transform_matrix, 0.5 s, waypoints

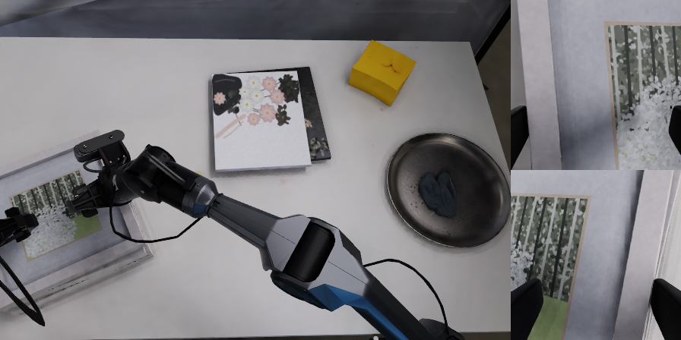R 315 235 98, 21 53 -82, 54 -77 -36, 80. L 244 402 98, 45 -12 -89, 30 -91 28, 100. Camera 1 3 860, 42 -6 -91, -5 -100 4
right matrix: 0.818 0.537 0.206 0.315 0.370 -0.765 0.527 0.235 0.440 -0.355 -0.825 0.098; gripper: 0.080
left matrix: 0.841 0.302 0.448 0.244 0.392 -0.912 -0.122 0.402 0.372 0.278 -0.885 0.098; gripper: 0.100

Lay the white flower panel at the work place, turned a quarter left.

right matrix: 0.809 0.550 0.208 0.321 0.384 -0.762 0.522 0.219 0.446 -0.342 -0.827 0.102; gripper: 0.078
left matrix: 0.843 0.311 0.438 0.231 0.409 -0.901 -0.148 0.412 0.349 0.304 -0.887 0.103
